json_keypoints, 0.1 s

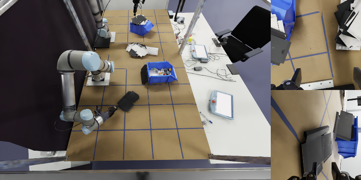R 238 -781 70, 63 68 -37, 25 27 93, 28. L 431 261 369, -9 3 -100, -17 -99 -2, 87. Camera 421 -1131 1018, 0 49 -87, 100 -1 -1
{"right": {"points": [162.4, -862.6, 114.4, 232.1, -787.4, 47.5, 244.1, -774.4, 91.7]}, "left": {"points": [441.3, 256.8, 488.4, 421.9, 208.1, 367.9, 440.2, 313.6, 369.9]}}

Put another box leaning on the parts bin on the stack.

{"right": {"points": [157.1, -867.8, 135.1, 226.7, -792.8, 68.0, 238.8, -779.6, 112.1]}}
